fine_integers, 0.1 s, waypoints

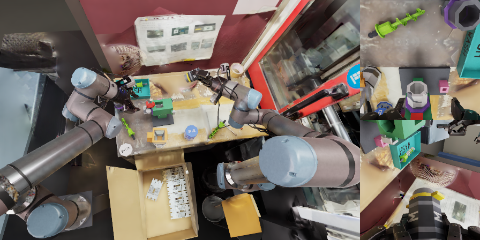R 525 -222 276, 71 61 -35, 3 47 88, 51. L 456 83 177, 2 -52 -85, 100 0 2, 70. Camera 63 10 982, 32 -15 -94, -17 -98 10
52470,-22233,27636,5523,20795,12299,5129,45643,8255,17684,19091,19003,-5146,7021

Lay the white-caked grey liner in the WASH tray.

52473,-22236,27634,5481,20809,12290,1021,44064,7170,17038,19100,19047,-5269,7024
